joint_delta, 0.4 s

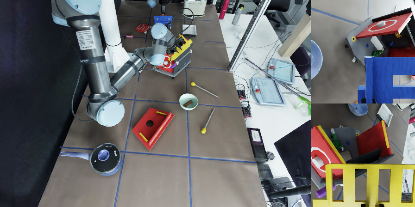R joints 48 -76 120 -53 112 -48, 496 -205 331, 42 53 -74, 70 33 64, 22. L joints -50 -91 -112 -158 -135 -91, 374 283 275, 5 -70 -72, 2 -72 70, 9. Camera 404 -1125 1024, -3 57 -82, 100 7 1

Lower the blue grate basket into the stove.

R498526469576500605478 L509465532406493439491
